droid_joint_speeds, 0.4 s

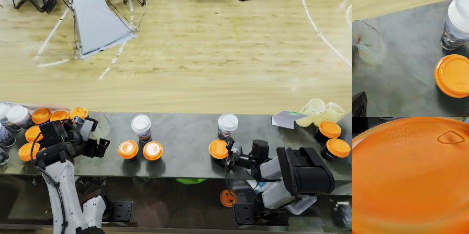R joints 1 91 9 40 -56 -36, 242 -169 33, 41 83 -38, 89 -45 -1, 75. L joints 28 49 52 -60 28 34, 221 341 205, 66 -17 -74, -25 -97 0, 97. Camera -134 10 890, 56 3 -83, 2 -100 -2

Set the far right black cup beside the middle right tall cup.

[0.00, -0.01, 0.01, -0.01, 0.00, 0.00, 0.25, 0.56, -0.01, -0.15, 0.16, -0.02, -0.07, 0.00]
